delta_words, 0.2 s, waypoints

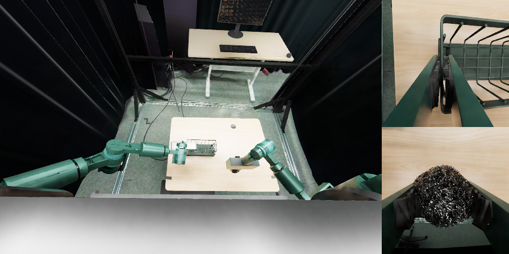R 296 836 167, 0 100 -1, 100 0 1, 48. L -20 868 327, 3 94 35, 100 -4 1, 6. Base. Camera 987, 2 88 48, 100 -2 0

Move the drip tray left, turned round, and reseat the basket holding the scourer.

R right 0 tipaway 0 close 4 L right 1 down 3 tipaway 0 close 6 B500500500
